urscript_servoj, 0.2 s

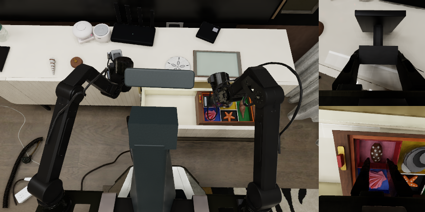R joints 14 116 -58 -11 -10 8, 388 -248 104, 31 1 -95, 6 -100 1, 31. L joints -27 127 -74 -43 46 -8, 521 191 181, 76 32 -56, 29 -94 -15, 60. Camera -5 -12 1069, 36 0 -93, 3 -100 1
servoj([0.2358, 2.0246, -1.0050, -0.1917, -0.1831, 0.1369]) # right
rq_move(178) # right
servoj([-0.4754, 2.2191, -1.2873, -0.7519, 0.7977, -0.1424]) # left
rq_move(103) # left

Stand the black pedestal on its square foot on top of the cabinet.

servoj([0.2633, 1.9230, -1.0501, -0.0947, -0.2048, 0.1493]) # right
rq_move(141) # right
servoj([-0.5191, 2.1018, -1.3824, -0.4834, 0.8584, -0.0596]) # left
rq_move(134) # left
